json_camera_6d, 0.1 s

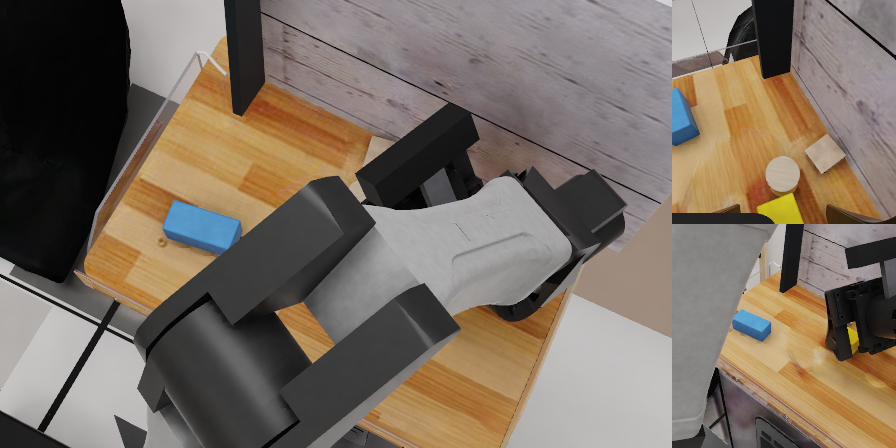R 47 3 821, -53 -38 76, 77 -59 24, 74. Camera 791, 0 -35 -94
{"arm": {"position": [0.047, 0.003, 0.821], "rotation": [-0.355, -0.715, -0.602, 0.772, -0.587, 0.243], "gripper": 0.074}}

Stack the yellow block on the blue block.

{"arm": {"position": [0.047, 0.003, 0.821], "rotation": [-0.355, -0.715, -0.602, 0.772, -0.587, 0.243], "gripper": 0.072}}
